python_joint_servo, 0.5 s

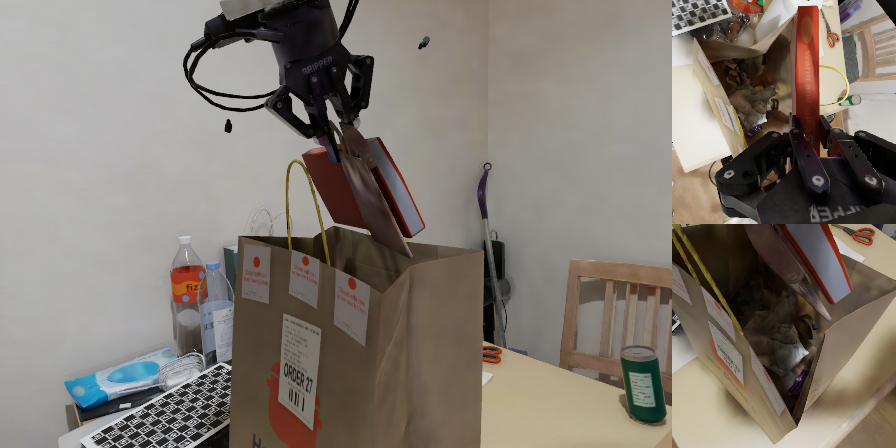R joints -36 33 84 -80 -58 74 -129, 604 126 502, 12 -44 -89, -21 -89 41, 24. Camera 170 457 491, 80 -58 -15, -59 -80 -4
arm.servo_j([-0.621, 0.572, 1.460, -1.396, -1.016, 1.289, -2.255])
arm.gripper.move(0.024)

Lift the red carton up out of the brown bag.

arm.servo_j([-0.614, 0.576, 1.455, -1.408, -1.028, 1.289, -2.242])
arm.gripper.move(0.023)
